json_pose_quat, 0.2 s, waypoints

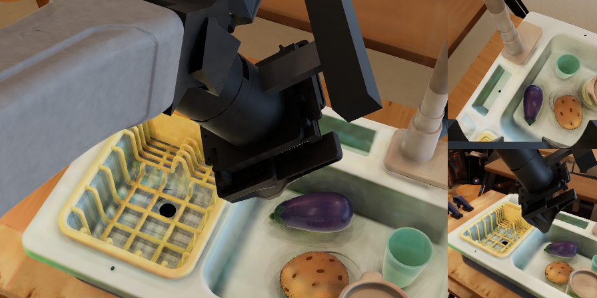R 342 -58 123, 40 -44 -81, -85 -50 -15, 49. Camera 10 -154 618, 55 22 -81, 37 -93 0
{"arm": {"position": [0.342, -0.058, 0.123], "rotation": [0.088, 0.813, -0.493, 0.299], "gripper": 0.049}}

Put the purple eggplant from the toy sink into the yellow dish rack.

{"arm": {"position": [0.332, -0.061, 0.107], "rotation": [0.108, 0.810, -0.509, 0.271], "gripper": 0.050}}
